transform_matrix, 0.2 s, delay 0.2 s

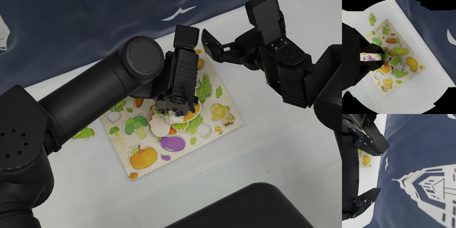R 473 -220 204, 79 12 -60, 15 -99 1, 108. L 369 -58 45, 1 7 -100, -50 -86 -7, 25. Camera 141 32 1088, 20 -8 -98, -36 -93 0
right matrix: 0.590 0.153 0.792 0.473 0.099 -0.988 0.117 -0.220 0.801 0.009 -0.599 0.204; gripper: 0.108
left matrix: 0.866 -0.501 0.013 0.369 -0.500 -0.863 0.068 -0.058 -0.023 -0.065 -0.998 0.045; gripper: 0.025

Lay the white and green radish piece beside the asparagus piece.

left matrix: 0.865 -0.501 0.011 0.369 -0.501 -0.863 0.069 -0.058 -0.025 -0.065 -0.998 0.045; gripper: 0.000
